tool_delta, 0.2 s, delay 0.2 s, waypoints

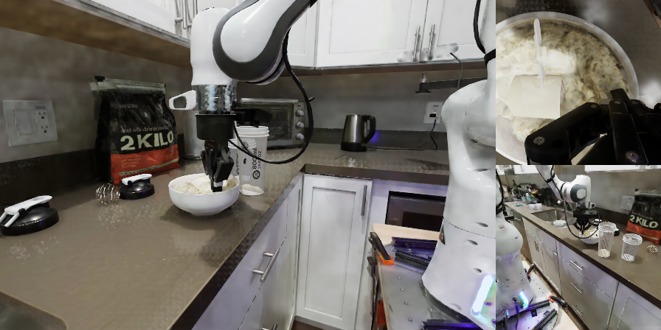R -67 181 522, 0 100 0, 47 0 -88, 1. Camera 245, 0 23 97, 100 0 0

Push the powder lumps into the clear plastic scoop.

R497496507500501503499
